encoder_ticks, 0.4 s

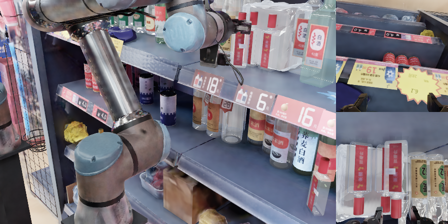R joints -3 -126 113 -7 -17 -160, 380 -421 776, 97 21 -9, -21 98 0, 44. L joints 73 -127 111 -102 -83 -15, 368 361 730, 50 -2 -87, 0 100 -3, 88. Camera -454 -932 947, 68 61 -40, 67 -75 0
2010,618,3336,1967,1853,222,44,2875,598,3311,885,1109,1873,88

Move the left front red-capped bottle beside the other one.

2063,638,3332,1917,1878,256,44,2875,598,3311,885,1109,1873,88
